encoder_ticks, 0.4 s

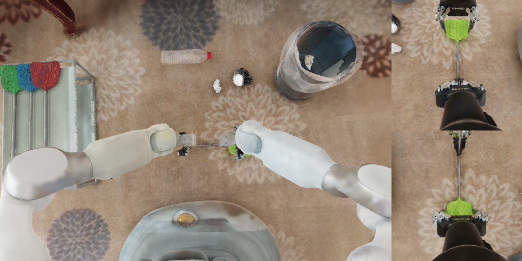R joints -7 54 -71 72 12 -34 -34, 389 -220 26, 1 -2 -100, 100 -1 1, 91. L joints 0 -74 87 -64 -48 20 18, 391 -29 23, -1 -32 -95, -100 1 0, 5. Camera 309 -32 1063, 14 -2 -99, -4 -100 1
1963,2661,1235,2871,2189,1660,1658,91,2043,1205,3041,1325,1501,2276,2255,5

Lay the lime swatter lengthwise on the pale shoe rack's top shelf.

1958,2701,1242,2865,2195,1633,1661,51,2042,1208,3039,1321,1503,2275,2256,0
